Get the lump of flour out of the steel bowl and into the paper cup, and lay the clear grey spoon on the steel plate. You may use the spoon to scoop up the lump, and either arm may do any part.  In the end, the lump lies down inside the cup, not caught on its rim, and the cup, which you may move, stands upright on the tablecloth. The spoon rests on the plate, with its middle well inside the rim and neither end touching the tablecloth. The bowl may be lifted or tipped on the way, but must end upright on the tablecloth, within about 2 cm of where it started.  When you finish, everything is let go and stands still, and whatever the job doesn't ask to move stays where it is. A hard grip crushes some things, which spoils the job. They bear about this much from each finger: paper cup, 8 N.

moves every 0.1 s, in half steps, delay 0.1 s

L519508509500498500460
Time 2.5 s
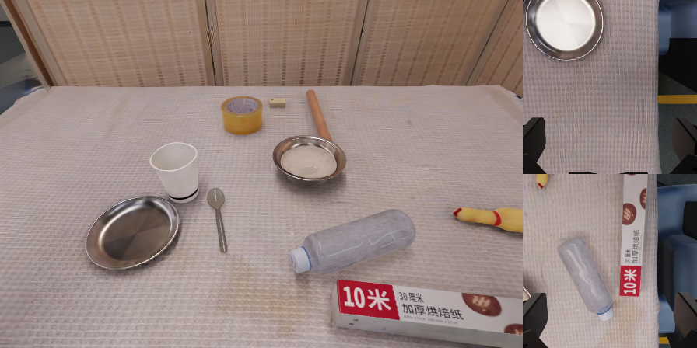C542 R551520293499600502490502400085e539437174 L426525302501600495494496400085e414437188

L536516517500498500460
L570530533500496500460
L598544547500494500463
L628558561498490501472
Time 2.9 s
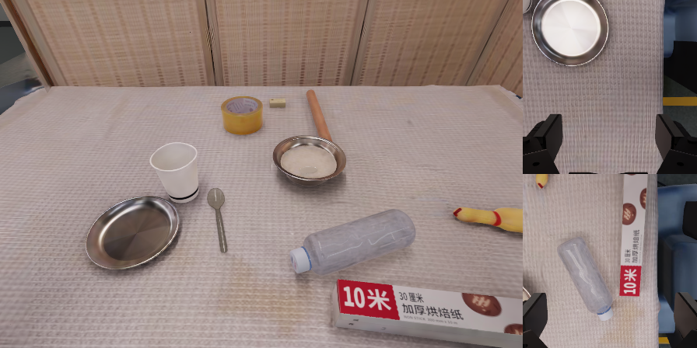C542 R551520293499600502490502400085e539437174 L430527304502600497494497400058e415436190

L643568572498488501481
L655574578496488502491
L659576583496488502500
L660578584496488500500
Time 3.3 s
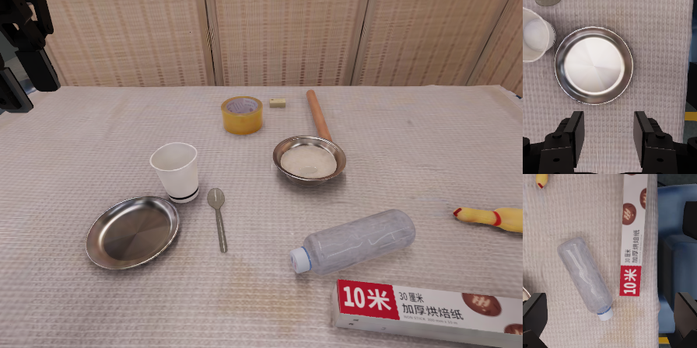C542 R551520293499600502490502400085e539437174 L449534312500600499497499400034e418431204

L662578586495486498500
L662580586495486498500
L661580588497486499500
L659582589498488501500
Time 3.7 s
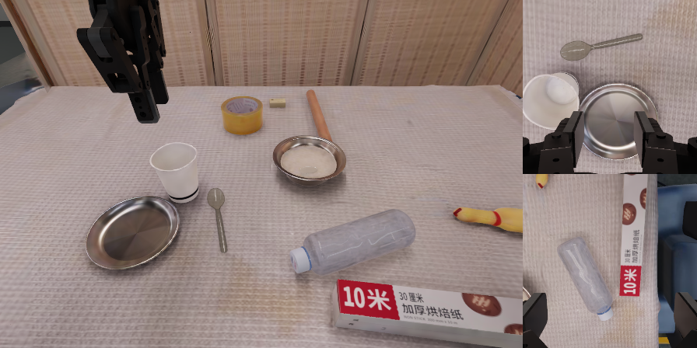C542 R551520293499600502490502400085e539437174 L472544323501600499503499400035e424430226

L657584590498488501500
L657588590498488501500
L657592590498488501500
L655600589499488503500
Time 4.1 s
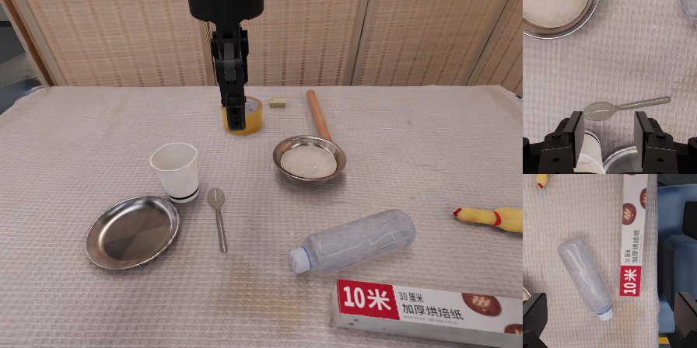C542 R551520293499600502490502400085e539437174 L493553333501600500507500400035e432434248

L651604586501488502500
L630604575501490502500
L607602568500492500500
L573590554501494502500
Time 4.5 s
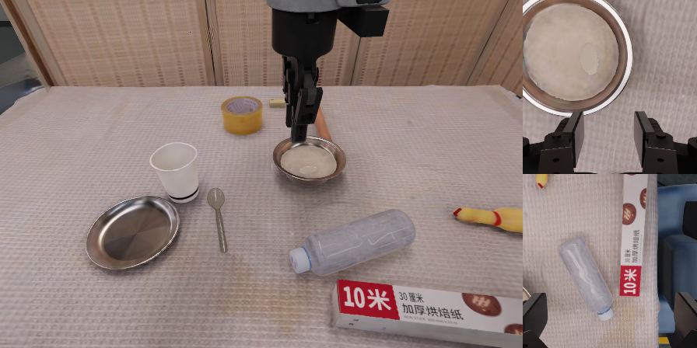C542 R551520293499600502490502400085e539437174 L514565342500600500511500401035e441445265

L547576543
L527550532
L514530522
L510516518
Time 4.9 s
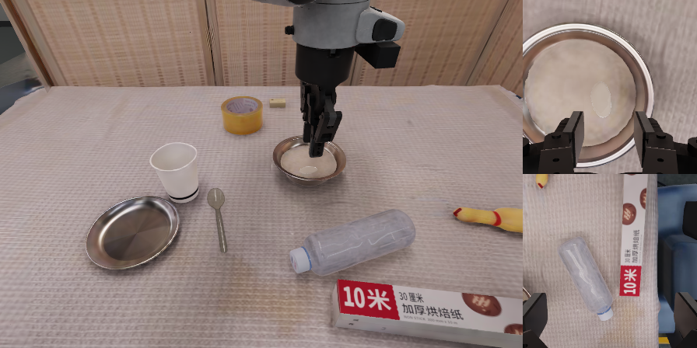C542 R551520293499600502490502400085e539437174 L520575346500600499512499401035e447453273

L505510513
L507510510
L506512508
L503512507
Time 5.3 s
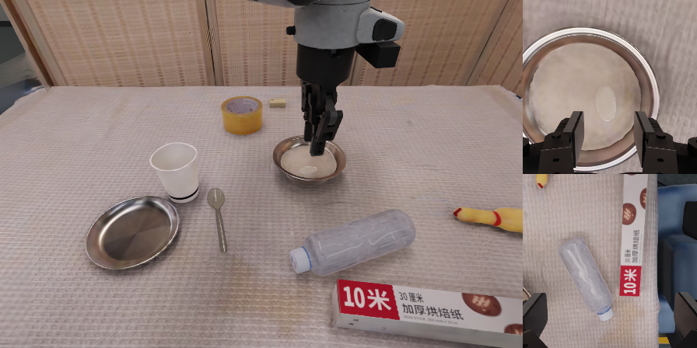C542 R551520293499600502490502400085e539437174 L521575347501600499512499401035e447454274

L503514507
L503514507
L503514507
L503514507
L503514507
L505512507
L504510505
L504506505
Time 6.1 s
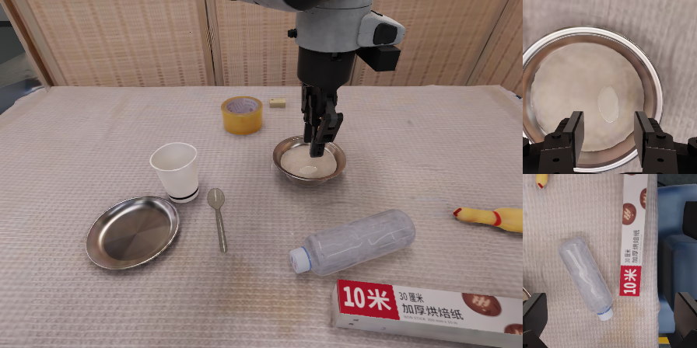C542 R551520293499600502490502400085e539437174 L521576348499600500513500401035e448455274

L502502504
hold
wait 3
L498516501500496500500
L498530501500492500500
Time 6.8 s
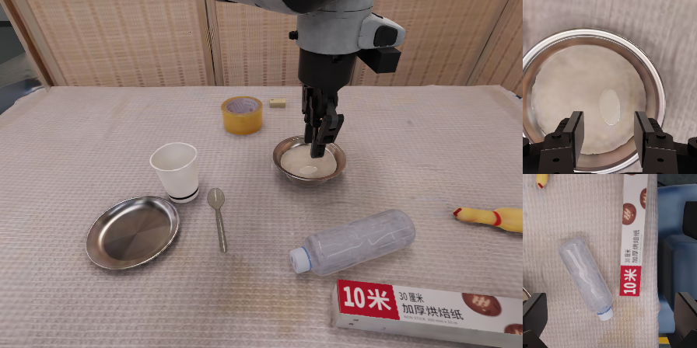C542 R551520293499600502490502400085e539437174 L521576348499600500513500401035e448456275

L496550500500488500500
L497562497499488498500
L497558497499490498500
L498550496
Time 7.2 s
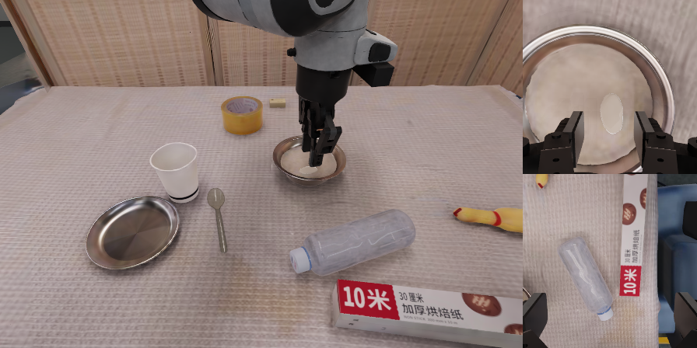C542 R551520293499600502490502400085e539437174 L521583348500600500519500402035e450458277

L499536498
L499528498
L500512500
L500504500
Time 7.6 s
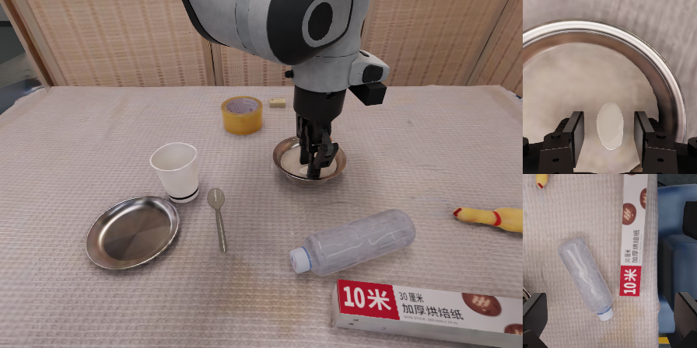C542 R551520293499600502490502400085e539437174 L521589348500600500521500402035e451461278

hold
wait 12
L499502498500500500465
L499502498500500500465
L499502498500500500467
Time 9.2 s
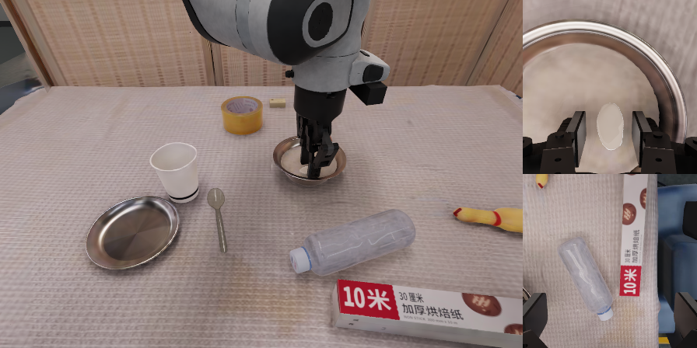C542 R551520293499600502490502400085e539437174 L521588348500600500521500402027e451461278

L496500495498500501478
L494500496498500501482
L494500496498500501483
L494484496498500501483
L494468496
L490438496
L483408496
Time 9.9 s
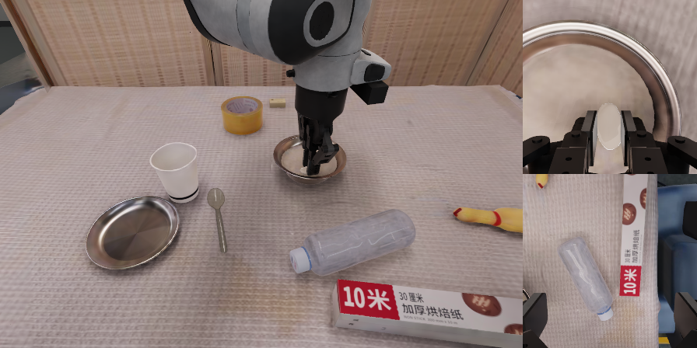C542 R551520293499600502490502400085e539437174 L521588348501600501521500402017e451460278

L452382490
L420364480
L377378465494502502490
L343396453493504503490
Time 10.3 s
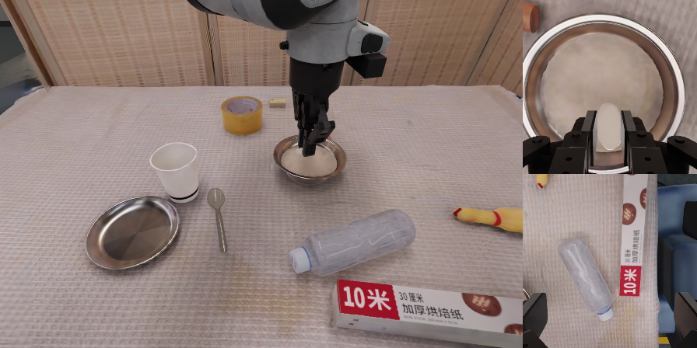C542 R551520293499600502490502400085e539437174 L517577351501600503522503402016e447455274

L322426443492504501490
L315450437492504501490
L319464437493504499490
L327472441497504497490
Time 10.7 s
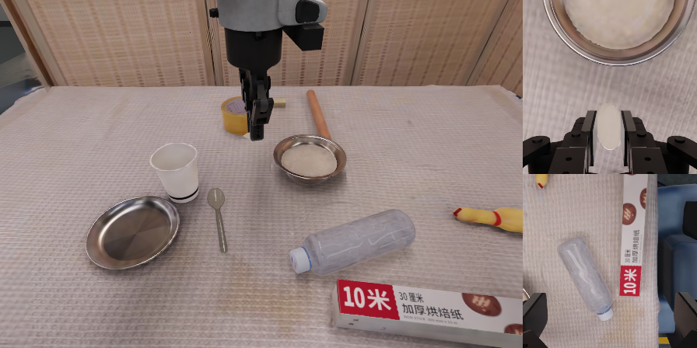C542 R551520293499600502490502400085e539437174 L493570349499600501522502403016e437444266

L348476445497504497490
L368478450
L403480456498506496490
L432482462500506496490
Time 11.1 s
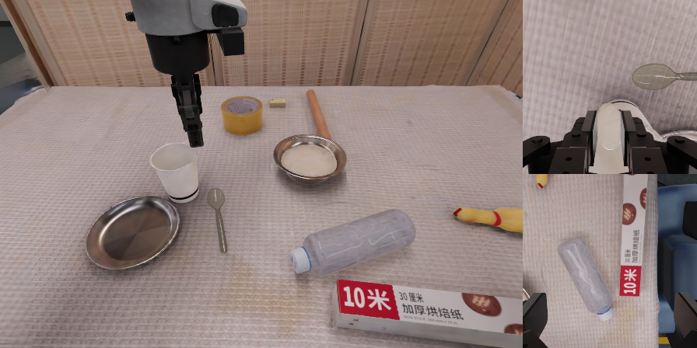C542 R551520293499600502490502400085e539437174 L470570345498600500523500403016e430439259

L464480467500506496490
L484480472
L494478476
L499478481
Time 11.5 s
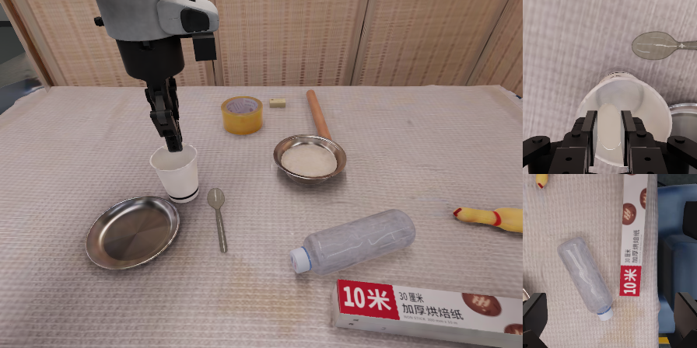C542 R551520293499600502490502400085e539437174 L464570343499600501522501402016e428437257

L499478481
L499478481
L499478481
L499478481
L499478481
L497480484
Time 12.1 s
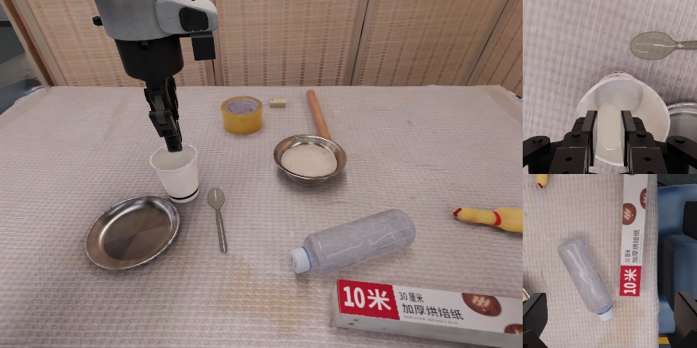C542 R551520293499600502490502400085e539437174 L464570343499600501521501402016e428437256

L496484486
L498490490
L499496492
L500500494
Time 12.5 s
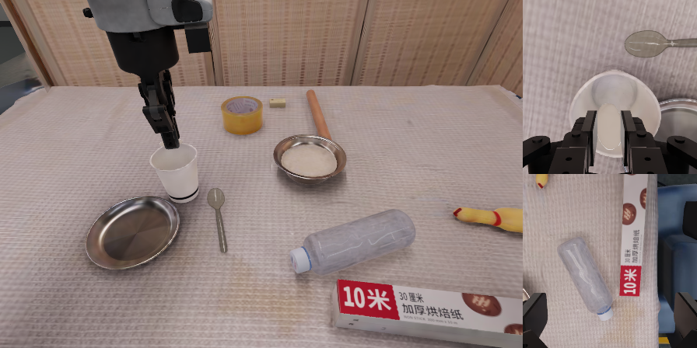C542 R551520293499600502490502400085e539437174 L464567342500600501520501402016e427435253

L500502496
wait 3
L500514496
L501528493
L500540494
L501552497
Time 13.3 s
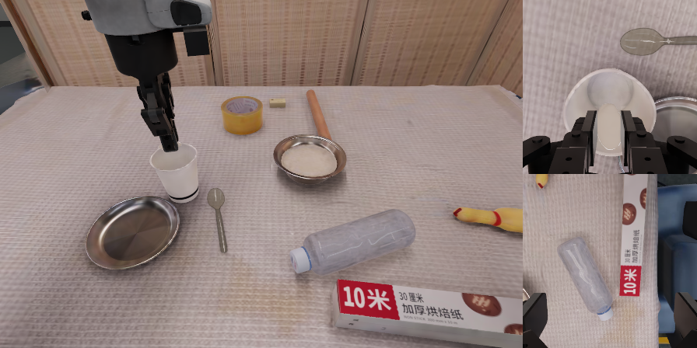C542 R551520293499600502490502400085e539437174 L463569340500600500520500402016e427435253

L503552503
L503550507
L502538510
L501526513
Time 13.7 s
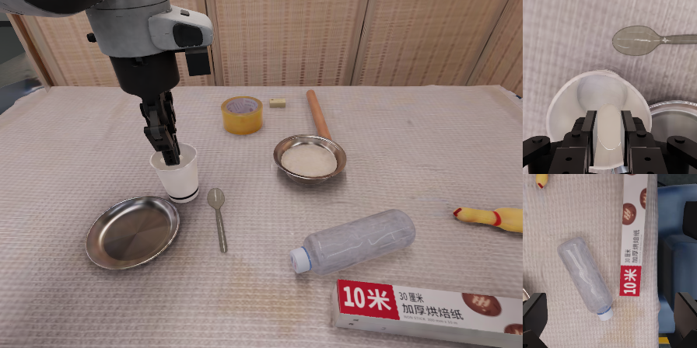C542 R551520293499600502490502400085e539437174 L463574338501600499520499402016e428437256

L501518513
L500512515
L500510515
L499510513
L499510513
L499510513
L499510513
L499510513
L499510513
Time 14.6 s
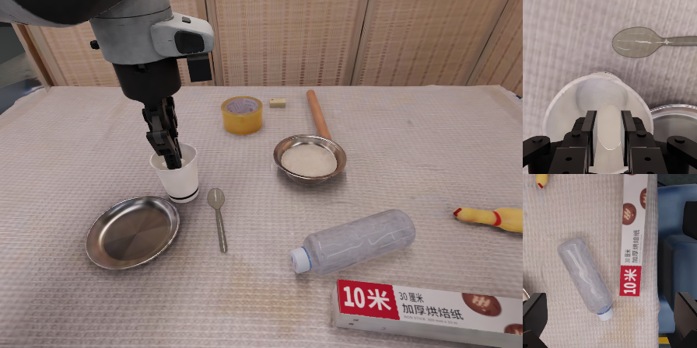C542 R551520293499600502490502400085e539437174 L463575339501600499520499402016e428437257

L500510511
L501506508
L501504508
L501502508
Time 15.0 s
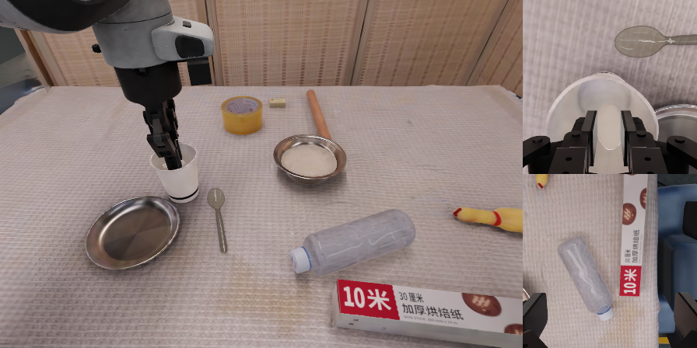C542 R551520293499600502490502400085e539437174 L463577339501600500519500402016e428438258

L501500508
L501500508
L501502508
L500502506
L500502506
L500502506
L500500506
L500500506
L500500506
L500502506
L500502504
L500502504
hold
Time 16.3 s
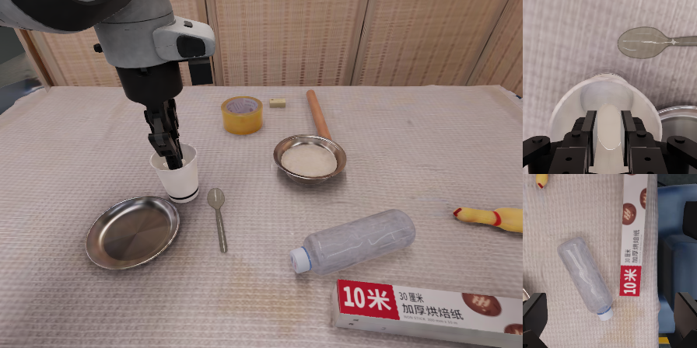C542 R551520293499600502490502400085e539437174 L463577340501600500519500402016e428438259

hold
hold
L501500502501498502514
L501500502501498502505
L501500502498498501505
